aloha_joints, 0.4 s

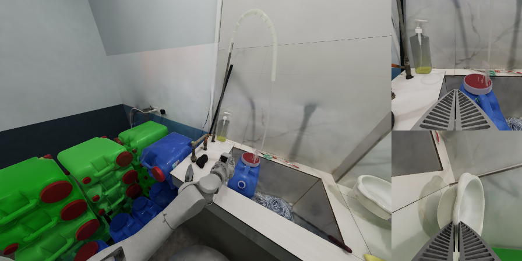R joints -114 -22 51 -116 -19 -15 9, 257 -784 123, 67 -61 -42, 15 -44 88, 7. L joints 44 13 49 -117 -22 37 23, 548 -194 143, 78 -54 -31, -57 -82 0, 0. Base. Camera 49 24 637, 87 0 -50, 0 -100 0
[0.764, 0.230, 0.849, -2.039, -0.378, 0.651, 0.396, 0.00, -1.982, -0.389, 0.891, -2.019, -0.334, -0.261, 0.163, 0.06, 0.000, 0.000, 0.000]

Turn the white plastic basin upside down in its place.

[0.764, 0.230, 0.849, -2.040, -0.378, 0.651, 0.396, 0.00, -1.810, -0.202, 0.933, -1.952, 0.000, -0.089, 0.118, 0.00, 0.000, 0.000, 0.000]
